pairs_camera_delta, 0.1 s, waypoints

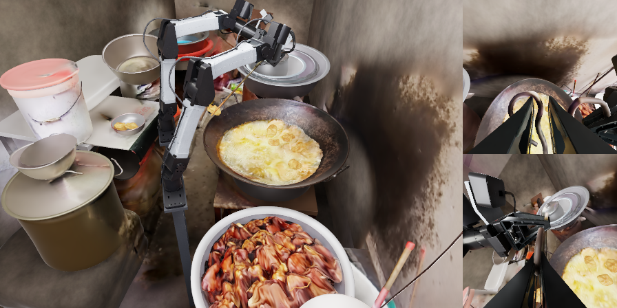R 148 -418 1219, 2 -39 92, 76 60 24, 7. L 177 -461 1276, 90 43 6, -13 38 -92, 24. Camera 948, 0 -78 -63

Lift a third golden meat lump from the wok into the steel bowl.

R: position x=-27 y=-23 z=+15 rotation rx=+1.3 ry=+0.5 rz=+0.9 grip=-7 | L: position x=-31 y=-5 z=+9 rotation rx=-1.1 ry=+1.9 rz=+2.7 grip=-1
